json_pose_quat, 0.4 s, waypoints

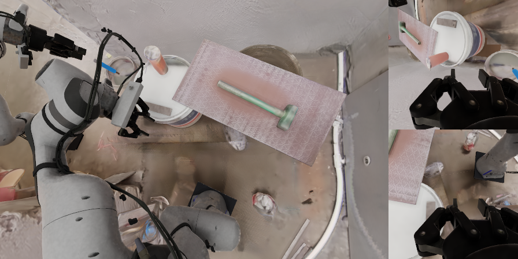R 225 -179 465, -8 -44 -89, -98 -11 15, 52. L 373 172 508, 20 -60 -77, -24 73 -64, 56. Camera 232 -503 1150, 7 24 -97, 40 -90 -19
{"right": {"position": [0.225, -0.179, 0.465], "rotation": [0.200, 0.735, -0.637, 0.116], "gripper": 0.052}, "left": {"position": [0.373, 0.172, 0.508], "rotation": [0.054, -0.147, 0.930, -0.333], "gripper": 0.056}}

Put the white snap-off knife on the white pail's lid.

{"done": true}
